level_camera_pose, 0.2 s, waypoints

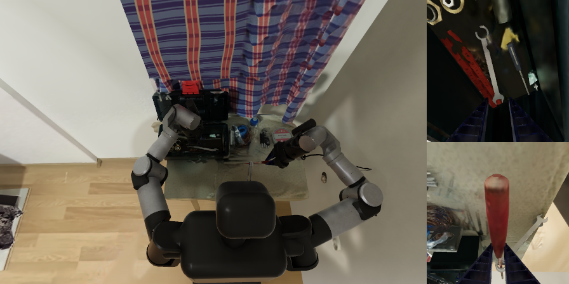R 254 1040 386, -40 92 -1, 2 0 -100, 17. L -75 1085 521, 14 99 9, 35 -13 93, 31. Camera 1185, -1 90 43, 100 1 0
R564760346460592499502500400017 L481771380514599509535487593031

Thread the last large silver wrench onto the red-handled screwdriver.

R564760346460592500501500400000 L480774381508599506529492595032
